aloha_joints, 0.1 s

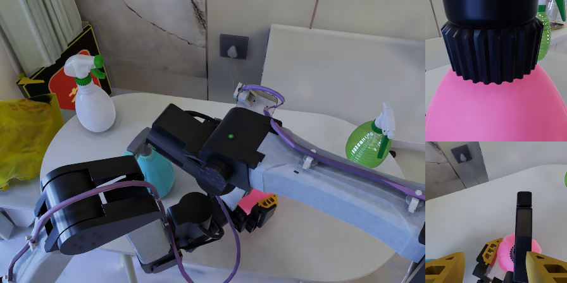R joints 62 100 92 -69 46 80, 272 -47 227, 71 -19 -68, -35 -93 -11, 45. L joints -60 126 39 81 -16 -2, 277 -82 68, 71 -69 -12, -70 -72 1, 82. Camera -107 -22 819, 53 3 -85, 6 -100 0
[-1.046, 2.206, 0.675, 1.410, -0.271, -0.041, 0.88, 1.087, 1.738, 1.603, -1.199, 0.800, 1.398, 0.49]

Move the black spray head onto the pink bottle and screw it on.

[-1.067, 2.239, 0.711, 1.414, -0.274, -0.046, 1.00, 1.135, 1.559, 1.436, -0.988, 0.844, 1.299, 0.57]
